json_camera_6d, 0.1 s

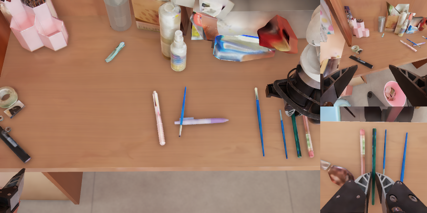R 277 7 768, 4 47 88, -100 0 4, 7. L -281 111 638, 24 -41 88, 96 22 -15, 80. Camera 703, -4 -47 -88
{"right": {"position": [0.277, 0.007, 0.768], "rotation": [-0.024, 0.883, -0.469, -0.999, -0.004, 0.043], "gripper": 0.007}, "left": {"position": [-0.281, 0.111, 0.638], "rotation": [0.133, -0.884, -0.448, 0.963, 0.223, -0.155], "gripper": 0.080}}

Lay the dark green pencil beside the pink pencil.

{"right": {"position": [0.276, 0.007, 0.769], "rotation": [-0.020, 0.882, -0.471, -0.999, 0.001, 0.044], "gripper": 0.019}, "left": {"position": [-0.281, 0.111, 0.638], "rotation": [0.133, -0.884, -0.448, 0.963, 0.223, -0.155], "gripper": 0.080}}
